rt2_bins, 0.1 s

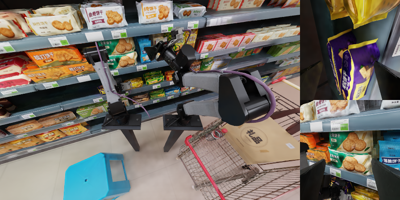R 272 13 204, 63 67 39, 77 -61 -19, 77. L 374 333 -188, 80 5 -60, -58 -21 -79, 86. Camera -259 8 441, 61 2 -79, 1 -100 -1

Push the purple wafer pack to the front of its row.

0 128 128 128 128 128 128 30 128 128 128 128 128 128 0
